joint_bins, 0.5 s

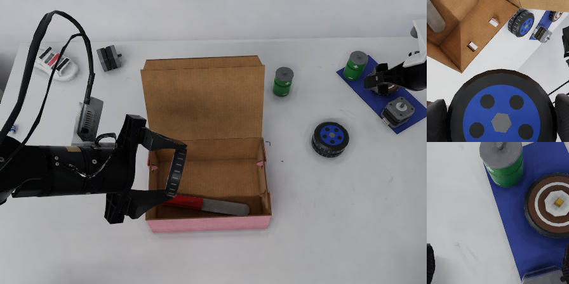R joints -13 115 -85 33 43 -44, 486 -330 100, 49 24 -84, 21 -96 -16, 83. L joints -19 68 -48 -54 49 -48, 234 76 221, 30 -73 -61, 71 -26 66, 70. Camera 5 1 706, 49 2 -87, 1 -100 -2

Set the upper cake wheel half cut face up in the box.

128 95 162 155 140 129 240 122 140 122 107 133 110 83
